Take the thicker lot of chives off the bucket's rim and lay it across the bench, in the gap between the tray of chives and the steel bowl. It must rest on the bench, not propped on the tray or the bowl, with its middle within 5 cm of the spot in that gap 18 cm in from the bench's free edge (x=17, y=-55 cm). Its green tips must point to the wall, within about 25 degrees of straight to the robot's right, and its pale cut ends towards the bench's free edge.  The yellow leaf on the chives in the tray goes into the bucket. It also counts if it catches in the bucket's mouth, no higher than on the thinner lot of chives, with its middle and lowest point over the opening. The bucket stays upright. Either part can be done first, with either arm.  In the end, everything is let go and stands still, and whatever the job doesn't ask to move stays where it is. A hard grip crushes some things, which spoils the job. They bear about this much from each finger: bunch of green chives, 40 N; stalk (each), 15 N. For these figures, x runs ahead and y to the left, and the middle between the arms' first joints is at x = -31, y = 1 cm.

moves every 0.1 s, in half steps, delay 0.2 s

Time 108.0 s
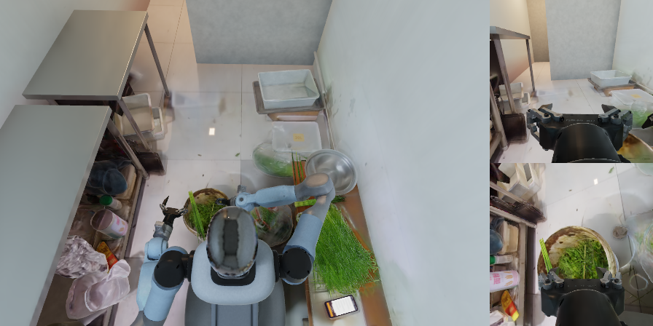C560 R471845381455585528587549494079e586739358 L416815382516527595599501484104e410785220

hold
hold
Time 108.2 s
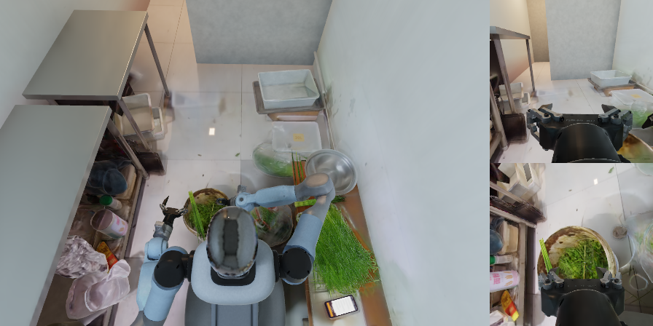C560 R471845381455585528587549494079e586739358 L416815382516527595599501484104e410785220

hold
hold
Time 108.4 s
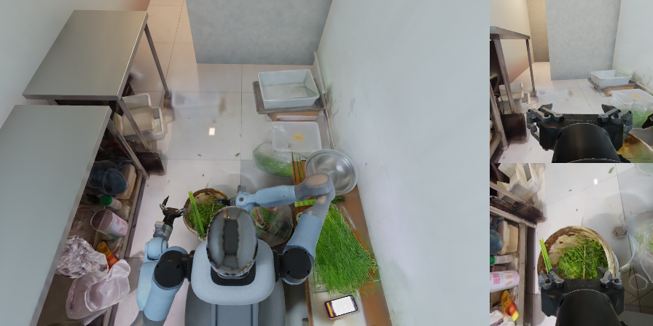C560 R471845381455585528587549494079e586739358 L416815382516527595599501484104e410785220

done
